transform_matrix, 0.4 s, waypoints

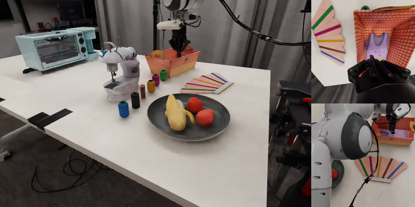R 648 -388 88, -4 -3 -100, 93 -36 -3, 1. Camera 390 518 320, 36 -80 -49, -92 -39 -3
matrix: 0.360 0.932 -0.039 0.648 0.932 -0.361 -0.026 -0.388 -0.038 -0.027 -0.999 0.088; gripper: 0.001

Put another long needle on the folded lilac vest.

matrix: 0.369 0.930 0.000 0.665 0.930 -0.369 -0.002 -0.390 -0.002 0.001 -1.000 0.047; gripper: 0.000
